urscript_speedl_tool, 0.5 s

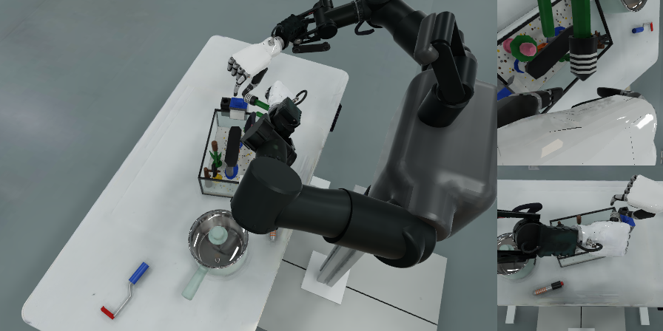R -23 753 680, -33 77 -54, -51 -63 -58, 37, tips -30 95 192, -31 166 205, -32 117 142, -51 122 141, -69 129 139. L 69 764 612, -27 91 32, 59 -11 80, 14, tips 12 105 198, 12 153 207, 20 115 147, 38 118 146, 56 125 146. Camera 1002, 0 86 51, 100 0 0

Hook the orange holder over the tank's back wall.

speedl(in_tool([-0.008, 0.000, 0.000, 0.00, 0.00, 0.00]), a=5) # right
rq_move(145) # right
set_thumb([0.000, 0.000, 0.000]) # right
set_index([0.000, 0.000, 0.000]) # right
set_middle([0.000, 0.000, 0.000]) # right
set_ring([0.000, 0.000, 0.000]) # right
set_little([0.000, 0.000, 0.000]) # right
speedl(in_tool([0.000, 0.000, 0.000, 0.00, 0.00, 0.00]), a=5) # left
rq_move(255) # left
set_thumb([0.000, 0.000, 0.000]) # left
set_index([0.000, 0.000, 0.000]) # left
set_middle([0.000, 0.000, 0.000]) # left
set_ring([0.000, 0.000, 0.000]) # left
set_little([0.000, 0.000, 0.000]) # left
